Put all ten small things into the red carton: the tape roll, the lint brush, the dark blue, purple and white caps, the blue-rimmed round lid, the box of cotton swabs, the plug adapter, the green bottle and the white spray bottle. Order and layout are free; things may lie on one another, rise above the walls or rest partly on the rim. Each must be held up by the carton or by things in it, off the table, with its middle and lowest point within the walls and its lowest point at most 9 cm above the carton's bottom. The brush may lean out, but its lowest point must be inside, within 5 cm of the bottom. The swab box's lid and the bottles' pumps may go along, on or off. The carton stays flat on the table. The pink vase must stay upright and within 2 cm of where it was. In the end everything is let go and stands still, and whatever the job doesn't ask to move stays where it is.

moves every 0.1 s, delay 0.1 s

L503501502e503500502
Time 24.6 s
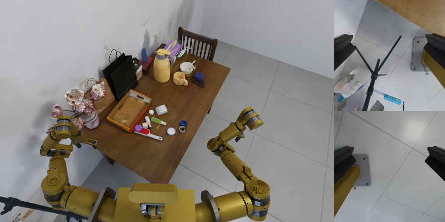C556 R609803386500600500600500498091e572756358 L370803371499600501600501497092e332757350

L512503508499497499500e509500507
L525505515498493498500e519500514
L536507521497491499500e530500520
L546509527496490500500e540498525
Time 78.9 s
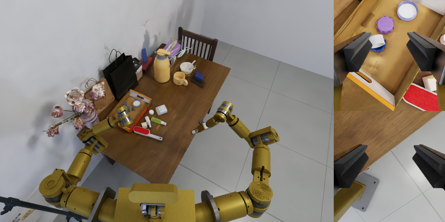C556 R555802404483595526592506539064e627745361 L428796447490583555599505510051e385751368

L510510492495514504500e499503499
L513512490494515504500e500503499
L515513489494517504500e500503499
L516514488494519504500e499504499
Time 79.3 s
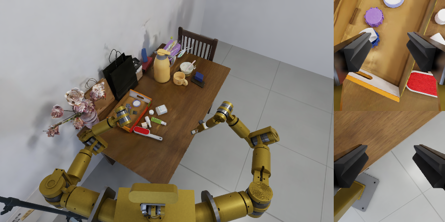C556 R555802404483595526592506539064e627745361 L433800443497586550598512486051e385752367

L517514486494521504500e499504499
L519514485494523504500e500504499
L520514484495524504500e500505499
L520513482495524503500e499505498
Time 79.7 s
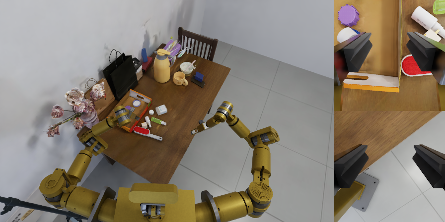C556 R555802404483595526592506539064e627745361 L440806436507591542587516453051e384754367

L521512481495525502500e499505498
L522511481497526502500e499505498
L522510481498526501500e499506498
L521509480498525500500e499505498
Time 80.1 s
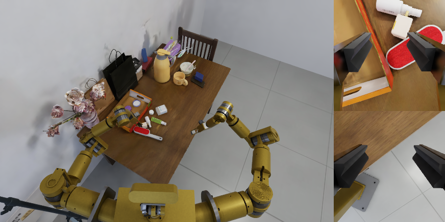C556 R555802404483595526592506539064e627745361 L450811428518593532560515421051e384756366

L521507480498525500500e499505498
L521505481499525499500e500504498
L520504481500524498500e499505498
L519503481501523498500e498506498
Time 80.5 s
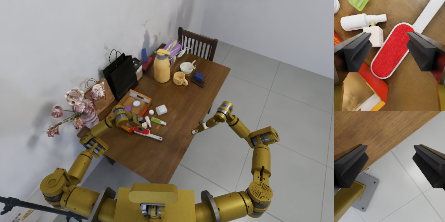C556 R555802404483595526592506539064e627745361 L459814419529593521525514404051e384758365

L518502482501521497500e499505498
L517501483501520497500e499505498
L515500485502518497500e499504498
L514499487502516496500e498504498
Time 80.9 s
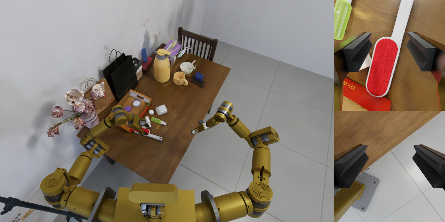C556 R555802404483595526592506539064e627745361 L467815411538592512493516402051e384760365

L511499488502514497500e498504499
L509499490502511498500e499503499
L508499492502509498500e499502499
L506499494501507498500e499502499
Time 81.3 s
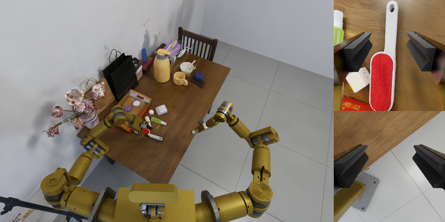C556 R555802404483595526592506539064e627745361 L472814406544589506474519406051e383761364

L503500497500504499500e500502499
Le499501500
hold
hold
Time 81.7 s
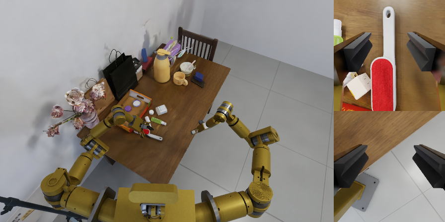C556 R555802404483595526592506539064e627745361 L473814405546589504469520407051e383762364

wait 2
L500505501e498503498
L501516503e498507497
L500519503e498508496
L499510501e498505498
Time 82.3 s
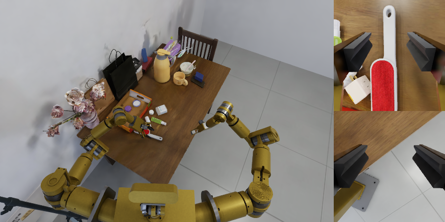C556 R555802404483595526592506539064e627745361 L474817406546588504469521407051e383763364

L499503500
hold
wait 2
L500504501
L500509502
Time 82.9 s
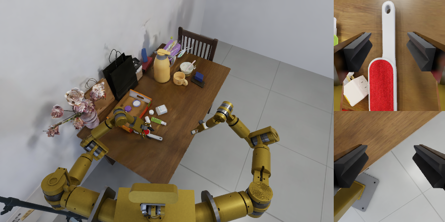C556 R555802404483595526592506539064e627745361 L474819406546589504469520407051e383764363

L500511502
L500511501
L500511501
L500511502
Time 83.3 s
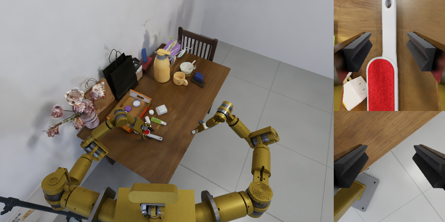C556 R555802404483595526592506539064e627745361 L474823407546589504469520407051e383765362

L501511502
L501511501
L500509501
L500506500
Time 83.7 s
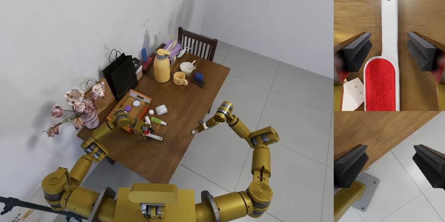C556 R555802404483595526592506539064e627745361 L474828408546589504469520407051e383767362

L501503500500500500460
L500501500500500500460
L500500500500500500473
L500500500500500500485
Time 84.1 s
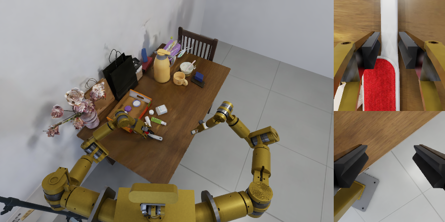C556 R555802404483595526592506539064e627745361 L474829408546589504469520407028e383767361

L500500500500500500485
L501500500500500500485
L501494498
L502488496
L503478494
L503469493
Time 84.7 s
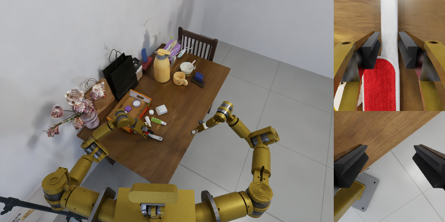C556 R555802404483595526592506539064e627745361 L474826407546589504469520407027e383766362

L500465496
L498463500
L497462503
L497462504
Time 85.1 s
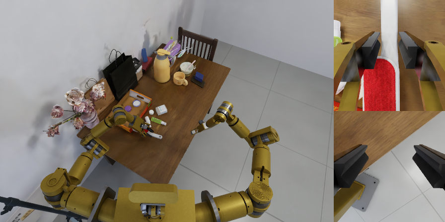C556 R555802404483595526592506539064e627745361 L473812405545589504469520407027e384760365

L498478503
L500493503
L501499500
hold
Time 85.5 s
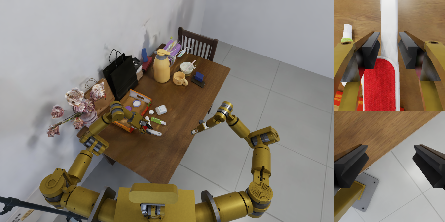C556 R555802404483595526592506539064e627745361 L473804406546589504469521407027e384755367

hold
L499500502500498500490e499501500
L498501509499493500490e500499500
L497503517497488500490e503497501
L495504524495483501490e505495502
L492504530495477501490e506493502
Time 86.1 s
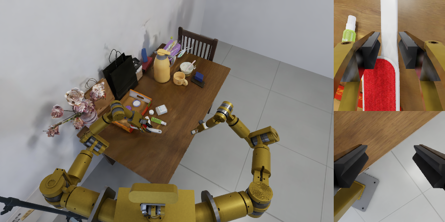C556 R555802404483595526592506539064e627745361 L472805411545589507482517403027e385755367

L489504535495473501490e506493502
L485506538494471501490e507491502
L482505541495469500490e508490502
L479504542496467500490e508490502
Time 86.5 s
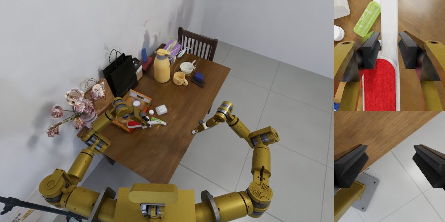C556 R555802404483595526592506539064e627745361 L466808427538591517525508403027e388751368

L476503541496467499490e509489502
L473501540497468499490e509489502
L472500538498468499490e509489502
L472499535499470498490e508490501
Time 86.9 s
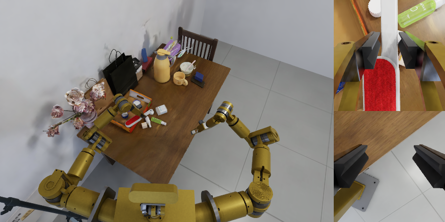C556 R555802404483595526592506539064e627745361 L456809445527592529569502428027e391747368

L472498530500474498490e506492501
L475497525501478499490e505493501
L479497520501481499490e505494500
L484497514501486499490e504496500
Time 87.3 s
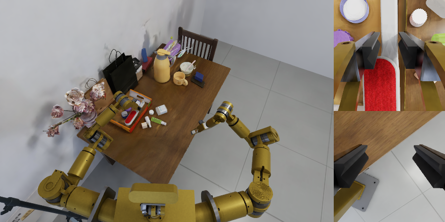C556 R555802404483595526592506539064e627745361 L444809458516591537592500460027e394744368

L491498508501493499490e502498500
L498499503e500499500
hold
hold
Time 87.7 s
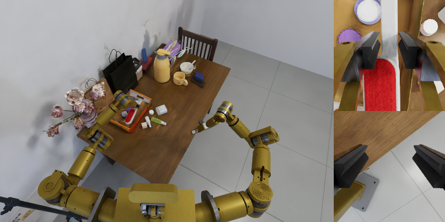C556 R555802404483595526592506539064e627745361 L441808461513591540595499469027e394743368

hold
hold
L499504500
L498509501
L498512501
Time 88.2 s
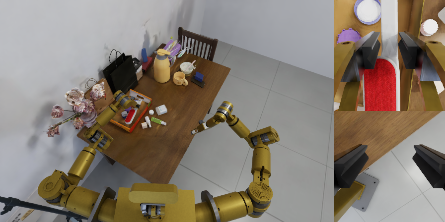C556 R555802404483595526592506539064e627745361 L441809461514591540595499469027e394744368

L499512500
L500512499
L500512499
L499513499
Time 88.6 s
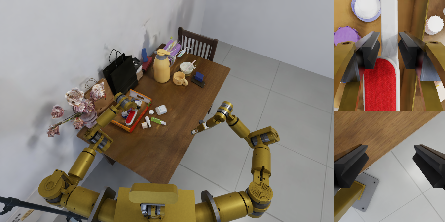C556 R555802404483595526592506539064e627745361 L441814461514591540595499469027e394746368

L500512500
L499512500
L500512499
L500513499
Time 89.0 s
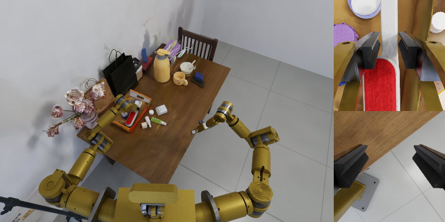C556 R555802404483595526592506539064e627745361 L441819461514591540595499469027e394749367

L500512500
L499512499
L500512499
L500513499
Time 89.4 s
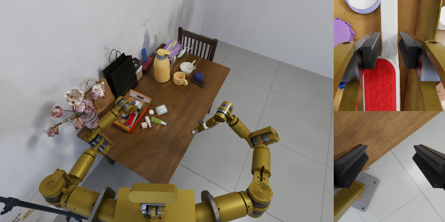C556 R555802404483595526592506539064e627745361 L441823461514591540595499469027e393751367

L500512499
L499509500
L500506500
L500504499499500500514
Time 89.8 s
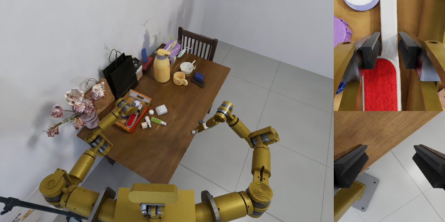C556 R555802404483595526592506539064e627745361 L441827462514590541595499469027e394753366

L500502499499500500513
L500500500500500501510
hold
hold
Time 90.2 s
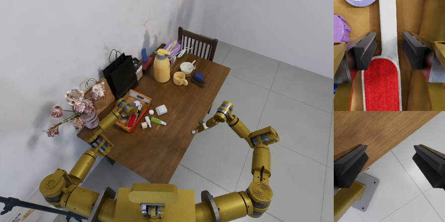C556 R555802404483595526592506539064e627745361 L441829461513591540595499470038e394753366

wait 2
L500494500
L500488500
L500477501
L500469501
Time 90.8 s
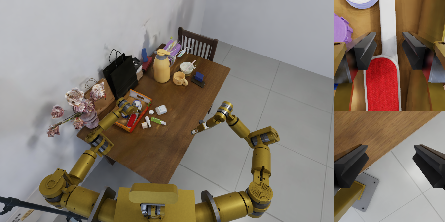C556 R555802404483595526592506539064e627745361 L441825461513591539595500469038e395751366

L501459502501500499524
L501453502501500499524
L500471503501500500515
L501490502
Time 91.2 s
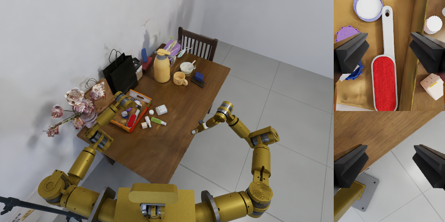C556 R555802404483595526592506539064e627745361 L441810461513591540595499469060e394744368

hold
hold
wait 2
L501501498500502500500e501499500
L507502492499507502500e501500500
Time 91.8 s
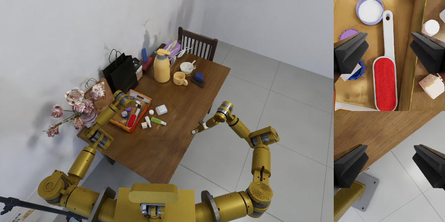C556 R555802404483595526592506539064e627745361 L441808461514591540595500469061e394743368

L514504484498514504500e503500500
L517504477498520505500e501502499
L522505471498524506500e500504499
L522506467498527506500e501503499
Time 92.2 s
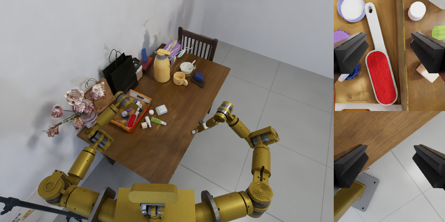C556 R555802404483595526592506539064e627745361 L447810453516593534584505446061e394744368

L521506465498528506500e501504499
L521505465498528506500e503503499
L517504468498526505500e503502499
L514503472499523504500e501503499
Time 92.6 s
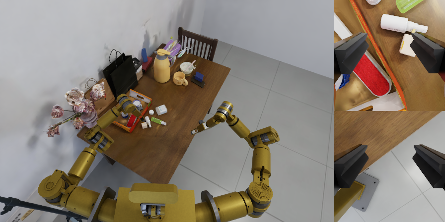C556 R555802404483595526592506539064e627745361 L455812438520595524553510416061e395746368

L510502478499517503500e500503499
L506502487499510501500e500502500
L502500496500503500500e499501500
hold
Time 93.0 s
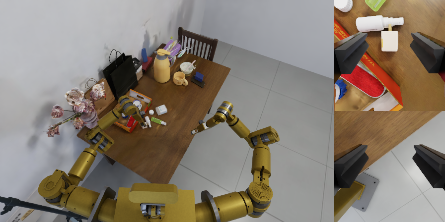C556 R555802404483595526592506539064e627745361 L459813430521596518533510406061e395746368

hold
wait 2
L500506501e499503499
L499517502e498508498
L498519501e497509498
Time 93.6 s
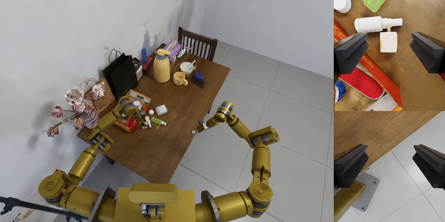C556 R555802404483595526592506539064e627745361 L459815430522596518533510406061e395747367

L498511499e498505499
L499503499
hold
hold
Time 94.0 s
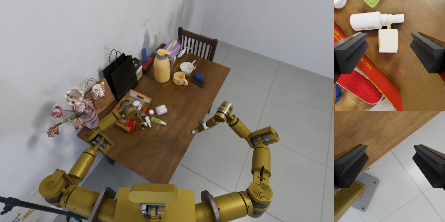C556 R555802404483595526592506539064e627745361 L458819430521596518533510406061e394749367

hold
L500504501
L499509501
L499511500
L499512501
L499512501
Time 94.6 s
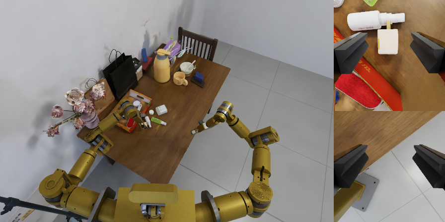C556 R555802404483595526592506539064e627745361 L459822430522596518533510406061e394751367

L499512500
L499512500
L499512501
L499509501
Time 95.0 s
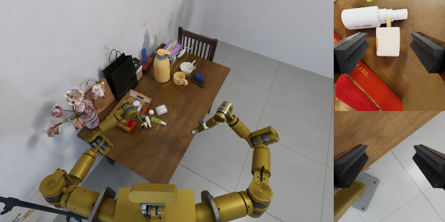C556 R555802404483595526592506539064e627745361 L458827431522596518533510406061e394753366

L500506500
L500503499500500500461
L500501499500500500461
L500501500500500500473
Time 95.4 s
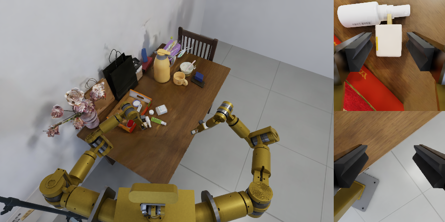C556 R555802404483595526592506539064e627745361 L458829431521596518533510406042e394754366

L500500500500500500489
L500500500500500500489
L500500500500500500489
L499494499
L499488498
L499478498
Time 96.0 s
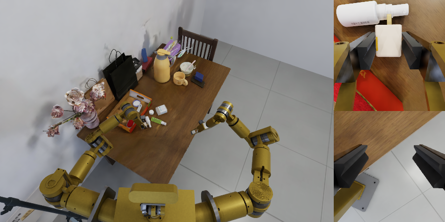C556 R555802404483595526592506539064e627745361 L458828431521596518533510406034e394753366

L499469498
L496463505501497499490
L493460511501494499490
L490459516501492499490
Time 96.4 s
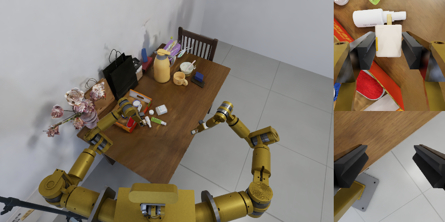C556 R555802404483595526592506539064e627745361 L456815431521596518536510407034e393748368

L489458519501491498490
L488458522502490497490
L486458523502489498490
L491475513501494499490
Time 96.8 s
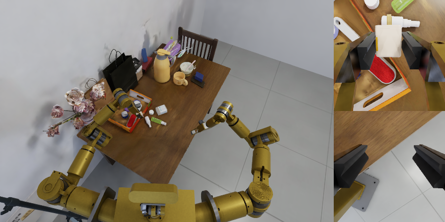C556 R555802404483595526592506539064e627745361 L451799439521595522549510413034e393737369

L499490504
hold
hold
L499502502500498500490e501500500
L496507508500492499490e501504500
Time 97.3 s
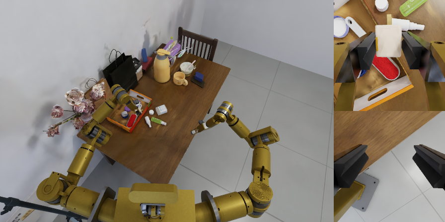C556 R555802404483595526592506539064e627745361 L449794441520595524553510416034e394733370

L492514515500485498490e501508499
L488521520500479497490e500513499
L484525523501475496490e500516498
L481528523501473496490e499518498
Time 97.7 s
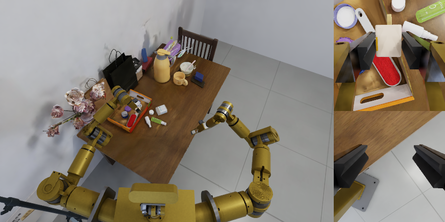C556 R555802404483595526592506539064e627745361 L446800449517594530574508433034e394736369

L479530523501473496490e500518497
L478529522502474496490e500518497
L480527519502477496490e499518497
L483523515502481496490e499515497
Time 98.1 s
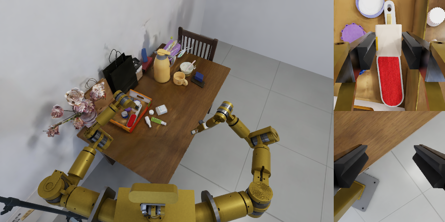C556 R555802404483595526592506539064e627745361 L437812460510592538595503468034e394743368

L486518510502486497490e498512498
L492511505501492498490e499508498
L496505501500497500490e500503499
hold
